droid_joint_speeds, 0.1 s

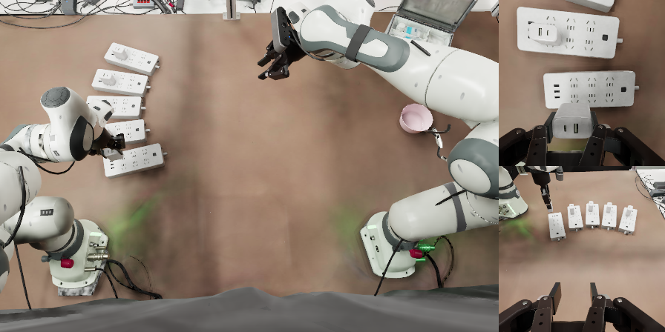R joints 12 -3 23 -123 48 134 -87, 444 -95 352, -1 64 -77, 100 1 0, 44. L joints 6 -36 -39 -172 -35 137 -12, 270 406 145, 0 -3 -100, 21 -98 3, 49. Camera -169 -28 1210, 34 -2 -94, -3 -100 1

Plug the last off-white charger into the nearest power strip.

[-0.01, -0.03, -0.02, 0.01, -0.01, -0.04, 0.01, 0.51, 0.30, 0.17, -0.44, -0.01, -0.18, 0.19, 0.02, 0.90]
